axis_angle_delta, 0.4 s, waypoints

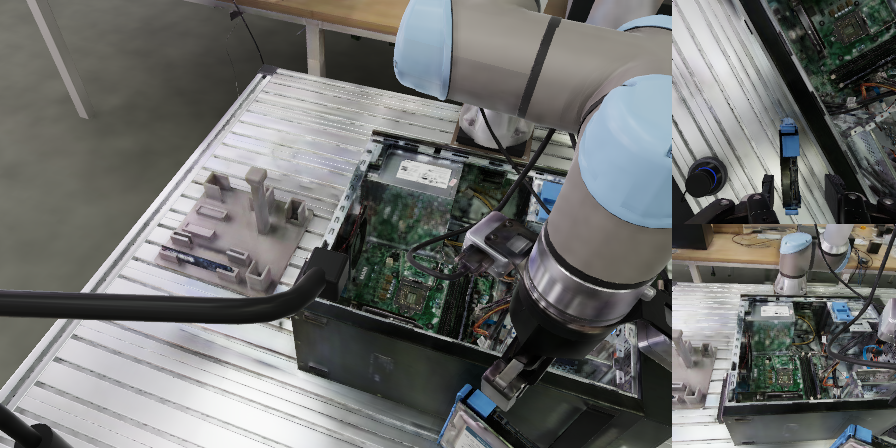R 664 83 236, 0 0 -100, -89 46 0, 46. Camera 929 -8 721, -61 -23 -76, -35 94 0

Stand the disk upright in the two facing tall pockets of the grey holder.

position: 0.8 0.7 -0.1; rotation: 0.00 0.01 1.00 2.6; gripper: 4.6
